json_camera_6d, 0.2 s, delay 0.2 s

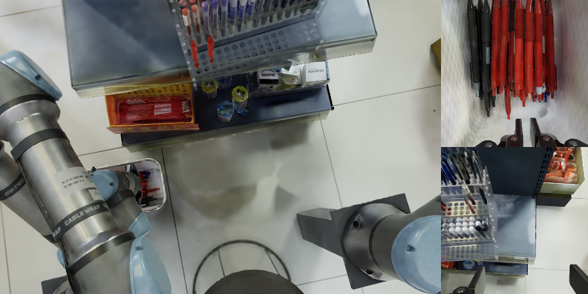R 294 -246 385, -11 -32 94, 97 -25 2, 88. L -263 123 1157, 8 10 99, -18 -98 11, 12. Camera 1292, 0 -15 -99
{"right": {"position": [0.294, -0.246, 0.385], "rotation": [-0.231, -0.912, -0.339, 0.967, -0.254, 0.025], "gripper": 0.088}, "left": {"position": [-0.263, 0.123, 1.157], "rotation": [-0.980, 0.189, 0.057, -0.182, -0.977, 0.111], "gripper": 0.012}}

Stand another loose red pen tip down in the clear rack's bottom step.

{"right": {"position": [0.294, -0.246, 0.385], "rotation": [-0.231, -0.912, -0.339, 0.967, -0.254, 0.025], "gripper": 0.088}, "left": {"position": [-0.256, 0.126, 1.214], "rotation": [-0.969, 0.196, 0.152, -0.183, -0.978, 0.096], "gripper": 0.012}}
